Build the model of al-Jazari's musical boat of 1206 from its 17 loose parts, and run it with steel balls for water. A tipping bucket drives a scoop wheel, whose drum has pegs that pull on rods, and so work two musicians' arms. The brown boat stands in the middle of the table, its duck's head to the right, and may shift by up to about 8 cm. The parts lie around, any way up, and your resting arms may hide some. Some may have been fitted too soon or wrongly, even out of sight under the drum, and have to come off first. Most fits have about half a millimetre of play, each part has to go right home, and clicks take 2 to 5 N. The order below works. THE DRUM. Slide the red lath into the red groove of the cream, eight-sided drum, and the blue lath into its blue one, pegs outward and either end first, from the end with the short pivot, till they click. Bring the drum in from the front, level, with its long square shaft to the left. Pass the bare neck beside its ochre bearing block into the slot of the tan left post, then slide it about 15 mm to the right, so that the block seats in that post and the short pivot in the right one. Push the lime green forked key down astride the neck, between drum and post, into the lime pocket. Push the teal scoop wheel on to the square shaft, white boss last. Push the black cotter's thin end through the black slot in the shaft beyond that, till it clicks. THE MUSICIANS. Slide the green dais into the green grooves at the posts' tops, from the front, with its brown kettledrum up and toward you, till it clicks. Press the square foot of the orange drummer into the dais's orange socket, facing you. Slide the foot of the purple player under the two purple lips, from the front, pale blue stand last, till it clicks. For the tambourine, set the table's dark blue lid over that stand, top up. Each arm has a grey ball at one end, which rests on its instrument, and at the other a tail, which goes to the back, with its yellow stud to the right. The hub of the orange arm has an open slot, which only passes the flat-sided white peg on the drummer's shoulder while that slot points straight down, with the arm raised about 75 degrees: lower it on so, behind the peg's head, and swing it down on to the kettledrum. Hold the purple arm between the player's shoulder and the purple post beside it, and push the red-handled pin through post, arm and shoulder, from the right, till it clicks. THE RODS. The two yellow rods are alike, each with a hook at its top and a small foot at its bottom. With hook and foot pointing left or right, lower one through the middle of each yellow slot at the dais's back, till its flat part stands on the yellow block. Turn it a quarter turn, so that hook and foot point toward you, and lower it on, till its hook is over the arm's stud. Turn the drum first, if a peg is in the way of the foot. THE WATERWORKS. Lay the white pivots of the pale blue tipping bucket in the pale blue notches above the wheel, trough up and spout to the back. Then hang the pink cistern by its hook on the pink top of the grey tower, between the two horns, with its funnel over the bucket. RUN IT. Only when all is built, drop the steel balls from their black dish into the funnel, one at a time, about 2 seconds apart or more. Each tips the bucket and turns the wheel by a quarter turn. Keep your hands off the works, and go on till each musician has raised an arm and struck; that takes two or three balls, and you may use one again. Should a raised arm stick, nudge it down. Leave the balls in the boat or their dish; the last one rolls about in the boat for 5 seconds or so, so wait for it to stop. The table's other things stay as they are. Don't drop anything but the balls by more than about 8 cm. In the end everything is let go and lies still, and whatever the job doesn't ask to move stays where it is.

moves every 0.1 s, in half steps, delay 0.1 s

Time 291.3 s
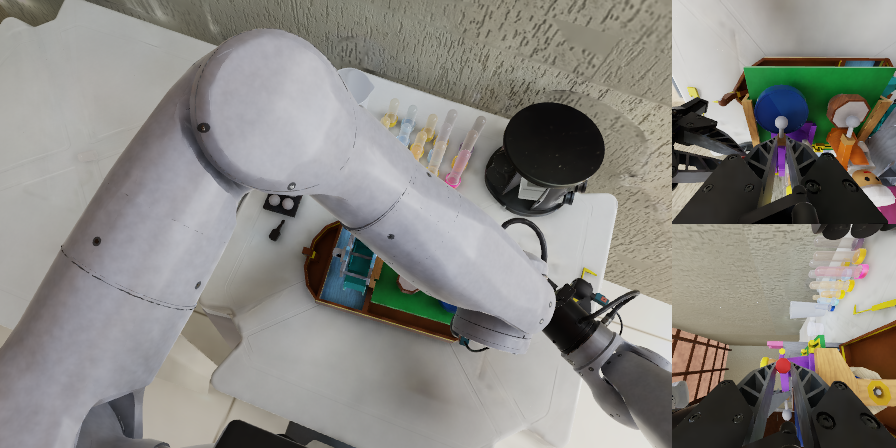C567 R561671307433500574500600500013e602607215 L547674303514592537405502531008e482565300

R490498503
R492498502
R494500500
R494500500
R494500502
R494500502
